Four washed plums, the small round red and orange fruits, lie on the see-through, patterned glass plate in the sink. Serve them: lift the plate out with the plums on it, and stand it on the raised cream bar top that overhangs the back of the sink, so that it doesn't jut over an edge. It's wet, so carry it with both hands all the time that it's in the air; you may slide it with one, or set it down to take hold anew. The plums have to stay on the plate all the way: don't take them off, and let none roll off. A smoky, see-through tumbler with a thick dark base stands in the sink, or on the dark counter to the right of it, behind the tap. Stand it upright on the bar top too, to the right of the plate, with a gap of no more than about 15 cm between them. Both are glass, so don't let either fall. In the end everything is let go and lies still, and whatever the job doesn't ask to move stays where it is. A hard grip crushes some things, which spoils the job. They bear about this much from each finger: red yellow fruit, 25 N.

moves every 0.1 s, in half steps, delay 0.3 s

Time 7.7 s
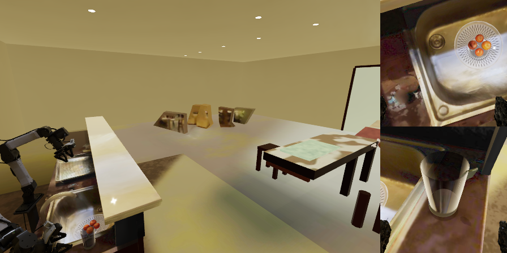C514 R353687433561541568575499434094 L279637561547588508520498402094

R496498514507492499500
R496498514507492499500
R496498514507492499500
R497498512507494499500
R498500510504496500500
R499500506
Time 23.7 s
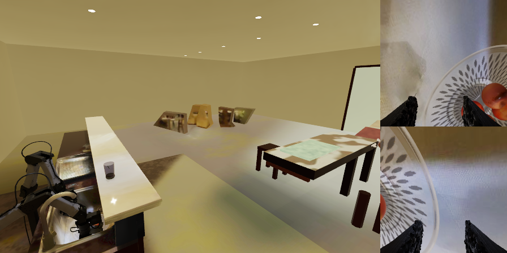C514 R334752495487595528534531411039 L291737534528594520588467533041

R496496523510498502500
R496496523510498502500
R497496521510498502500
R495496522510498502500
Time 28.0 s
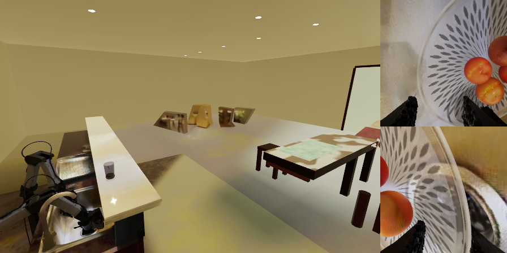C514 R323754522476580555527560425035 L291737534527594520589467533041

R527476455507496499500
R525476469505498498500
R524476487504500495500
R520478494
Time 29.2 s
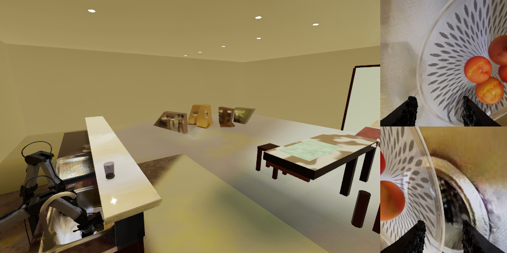C514 R324754517473576559528565429035 L291737534527594520589467533041

R504486506
R495490511
R494494508
R495498506
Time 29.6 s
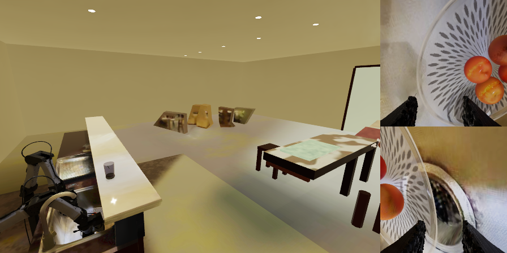C514 R327752515476577559528564429035 L291737534527594520589467533041

R494500504
R496500505
R496500505
R497500503
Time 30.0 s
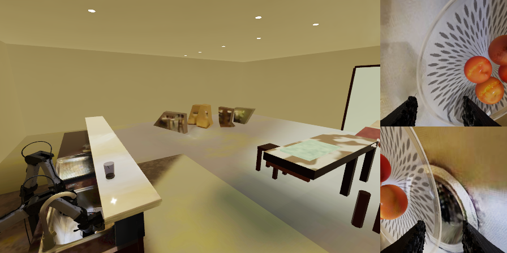C514 R328751515476577559529564429035 L291737534527594520589467533041

hold
hold
hold
hold
R504496502506502501500 L500504500
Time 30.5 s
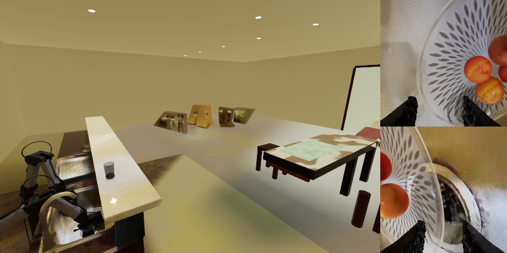C514 R327751516476577559529564429035 L291737534527594520589467533041

R509492504511504500500 L500510500
R511486500519508502494 L501532498500500500504
R513478499527512503494 L504550495
R513474495535514505495 L511562494499500497507
R519472491539516507500 L520560494499500493505
R518478490537514506500 L530538492499500488500
R510482492532512506500 L539518491498500484500
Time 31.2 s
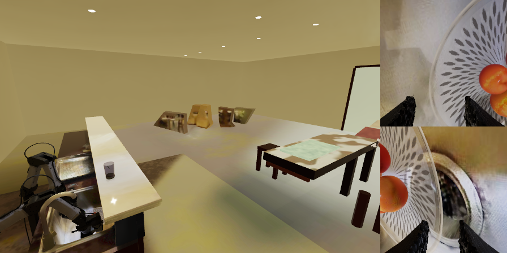C514 R324751514474574562526567431029 L288743535522595521590472533045

R505486498523506504500 L539502491498500484500
R505488504515502500500 L536498492499502487500
R511486509512500499500 L534494493499502488500
R512486508510500498500 L530494492500500491500
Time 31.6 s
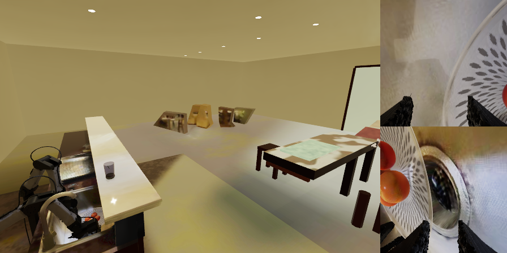C514 R324751510476566571518575436027 L287751535522595521590472533049

R510486507510502498500 L529494493500500491500
R512486508510502498500 L529494493500500491500
R510486507510502498500 L524494495500500491500
R510488507510502498500 L514496498
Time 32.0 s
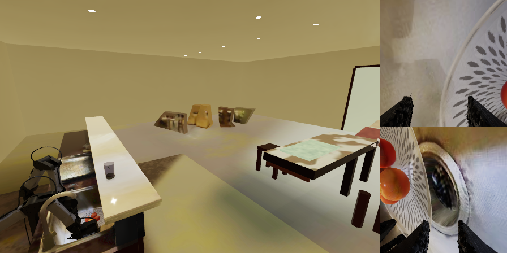C514 R324751510475565572517576437027 L288751534523595520590471533049

R508490506509502500500 L509498500
R507492503506502501500 L504500500
R504496500
R503498497
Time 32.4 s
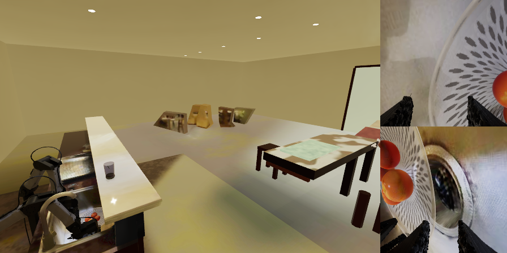C514 R324750511476564573518577439027 L290751534526595520589469533049

hold
hold
hold
hold
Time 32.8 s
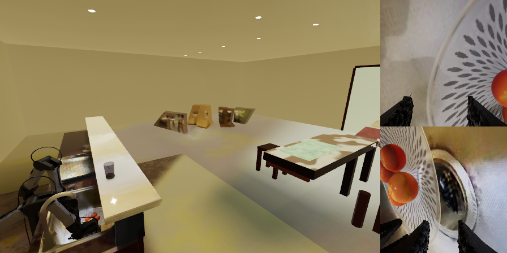C514 R325749511477562575518578441027 L291751534526594520589468533049

R503500508506500501500
R507498519511500500500
R505504528519500502500
R504512535524498504500
R495524540524498506500
R486542542520498509500
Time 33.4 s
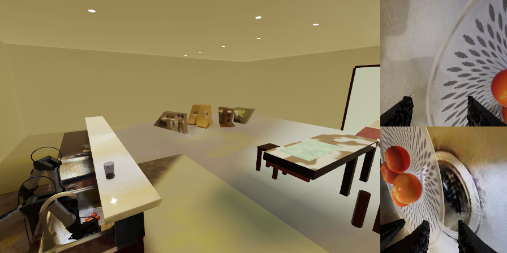C514 R326748512477560577517580443027 L291751534526594520589468533049

R475554537513498510500
R468556536508498510500
R472548538507496508500
R475544537506496505500
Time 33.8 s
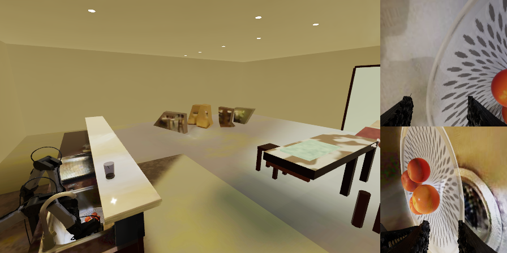C514 R328746517478550584516586452027 L291751534526594520589468533049

R475546526502496505500 L504498502
R473548516498496505500 L507496503502500496500
R472550509496496505500 L509496504502502495500
R476552500496496505500 L510496507502502495500
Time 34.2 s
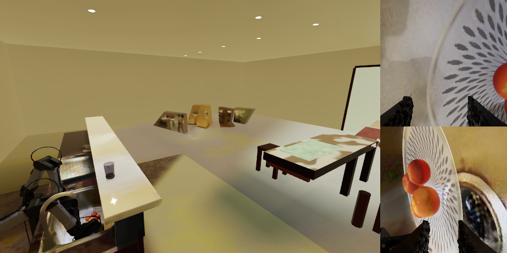C514 R327747521477546586514589456027 L291751534527594520589468533049

R480548500499498506473 L507496508502502495500
R482544501503498508473 L505496509502502495500
R482540501508498510492 L504496511504502495500
R483538499511500514500 L501496512504502495500
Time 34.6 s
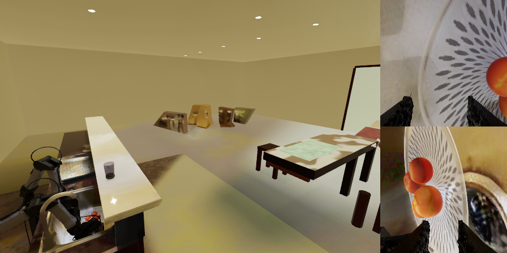C514 R326747522476545586514589457018 L292750534529593521588466533049

R484532502510500518500 L499498513503502497495
R486528502507502519500 L497498512503502497495
R487528499502504521500 L500498511503502497495
R490530498499504522500 L500496511
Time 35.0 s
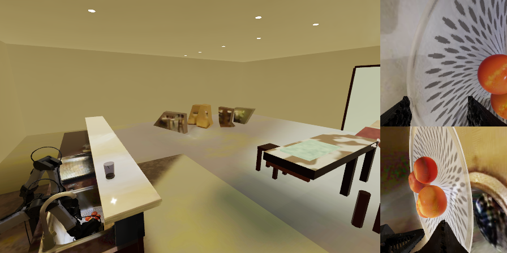C514 R325746523475540588512591461000 L294750534532592521587463533048

R487540494495504515500 L498498510
R486546492495502511500 L495498511503502499500
R487546490495500506500 L495498511
R487546490496500505500 L495498511
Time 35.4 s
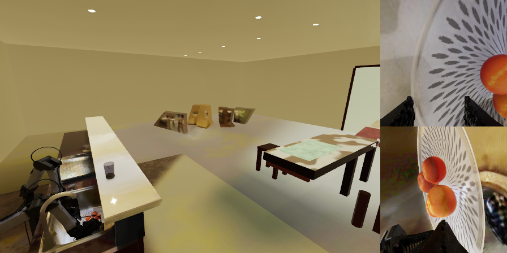C514 R325744524473536589505593464000 L294750534531593521587463533043

R486546492496500505500 L495498511
R486546492496500505500 L495498511
R486546492496500505500 L496498509
R486546492496500505500 L497498507
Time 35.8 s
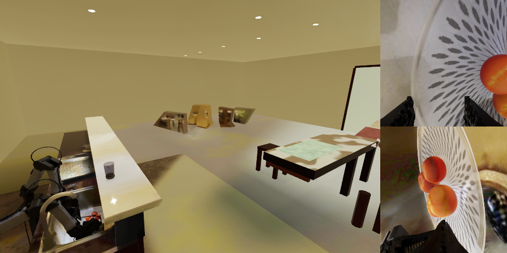C514 R325744524473536589503593463000 L294750534532592521587463533043

R488542492496500505500
R494530495
R502510501
R509498504
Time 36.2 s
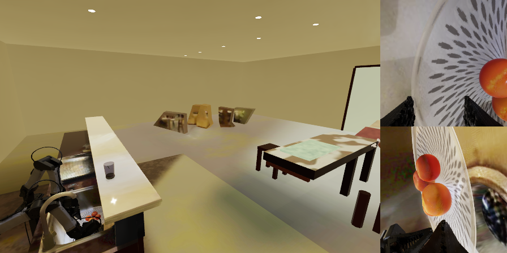C514 R324748523473537589501593462000 L293750535532592522587462532043

R505502502
R503504499
R499506497
R499506497
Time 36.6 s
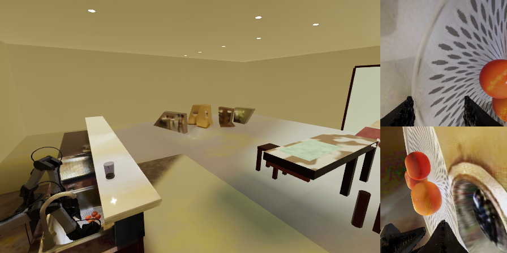C514 R323749523472536589501593462000 L293750535532592522587462531043

R499506497
R499504497
hold
hold
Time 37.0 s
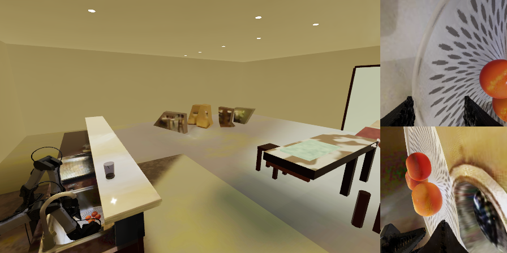C514 R324750523472536589501593462000 L293750535532592522587462531043

hold
R497502492494500499500 L500498500
R496502485490500498500 L499500502
R494496473485498495514 L496500505499500502506
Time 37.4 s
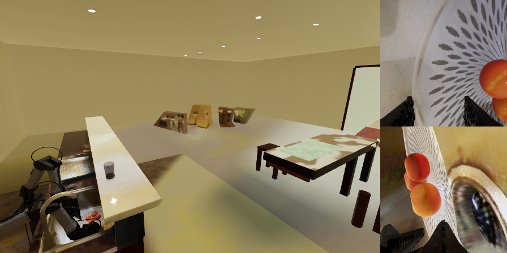C514 R324750523473537589502593462000 L293750535532592522587462531043

R496488461479498493506 L493502510499500502506
R499480449467496490509 L494502508499500502505
R502476437458496486500 L496502505
R507466446458496481515
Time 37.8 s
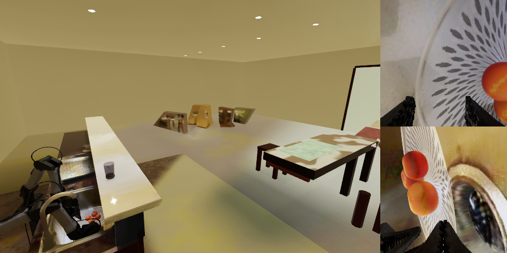C514 R323750522472538588507592462006 L292750536531592522587463532047

R507466455456496480510
R506462476473496488508
R506458496488498492500
R506462505
